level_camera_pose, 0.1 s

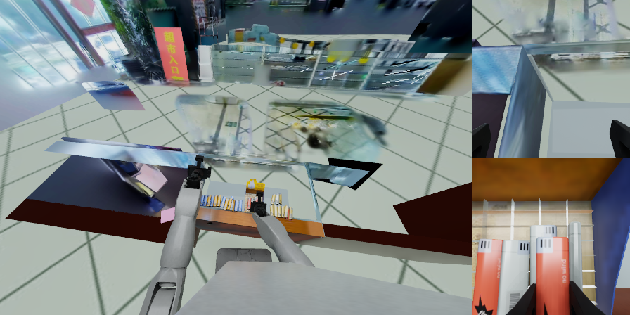R 144 961 278, 7 84 54, 99 -1 -12, 24. L -229 726 439, -8 61 79, 99 17 -3, 89. Base. Camera 1003, -1 81 58, 100 1 0
R536740319507584554599499488024 L443681360492561579599517497089 B500500500

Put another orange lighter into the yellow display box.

R536741320507584554599499488039
